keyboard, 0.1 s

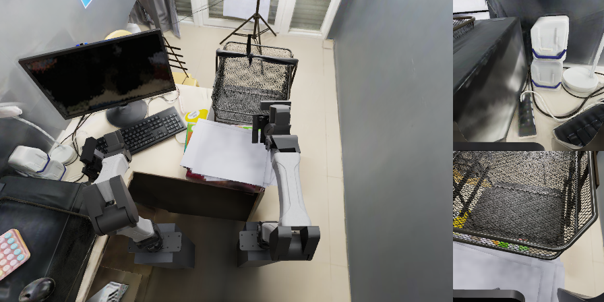R 157 766 458, -1 68 73, 100 0 2, 74. L -508 890 355, -93 36 -11, -7 12 99, 59. Camera 984, 1 89 46, 100 -1 0

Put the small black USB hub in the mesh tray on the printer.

L> a1 f7 s2 x1
